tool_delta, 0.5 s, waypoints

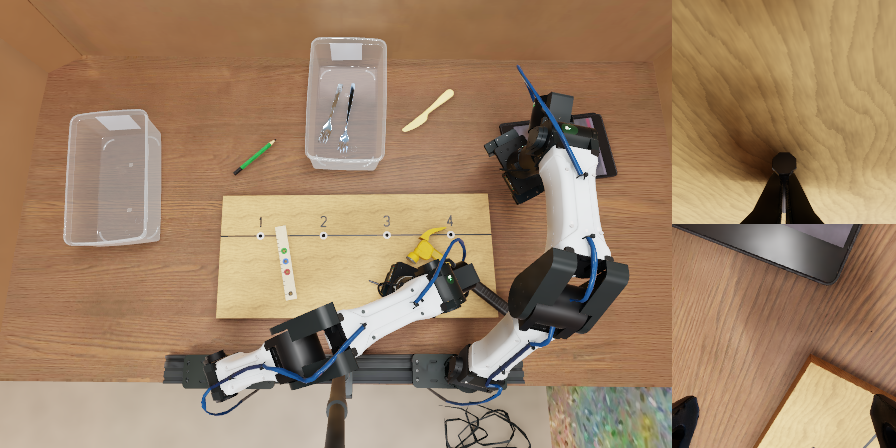R 352 805 278, 2 99 13, 46 11 -88, 93. L 99 882 36, -29 95 11, -36 0 -93, 4. Camera 919, -2 98 20, 100 2 0

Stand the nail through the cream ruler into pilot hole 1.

R365491502500495466454 L439504469492526479496
